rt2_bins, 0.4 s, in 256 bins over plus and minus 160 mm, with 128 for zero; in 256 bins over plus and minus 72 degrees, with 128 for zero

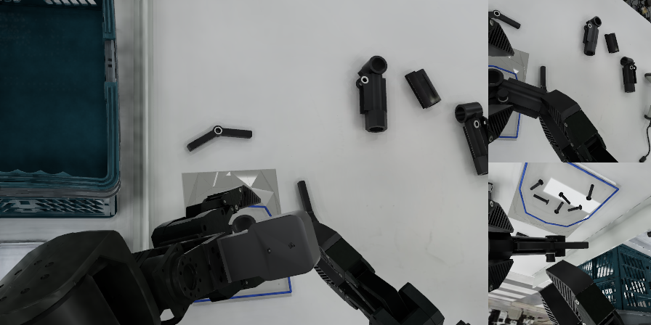R 400 -78 124, 73 48 -49, 37 32 87, 30. L 415 -2 142, 30 -62 -73, -95 -25 -18, 55. Camera 295 193 846, 26 -25 -93, -6 -97 24

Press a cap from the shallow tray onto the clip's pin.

0 128 128 128 128 128 128 255 114 127 116 127 69 136 119
